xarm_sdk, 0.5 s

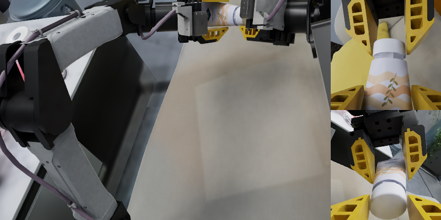R 430 21 202, 27 95 -12, 76 -14 63, 36. L 446 75 200, 32 -86 -40, -65 11 -75, 47. Camera -121 -204 714, 48 48 -73, 26 -88 -40
right.set_servo_cartesian([430.1, 20.9, 202.3, 100.6, -49.9, 155.9])
right.set_gripper_position(328)
left.set_servo_cartesian([446.1, 74.9, 200.4, -117.8, -31.9, -144.2])
left.set_gripper_position(429)

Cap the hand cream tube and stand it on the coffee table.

right.set_servo_cartesian([431.1, 26.0, 205.1, 147.7, -81.9, 107.2])
right.set_gripper_position(0)
left.set_servo_cartesian([444.0, 71.1, 201.3, -117.4, -32.2, -145.8])
left.set_gripper_position(30)
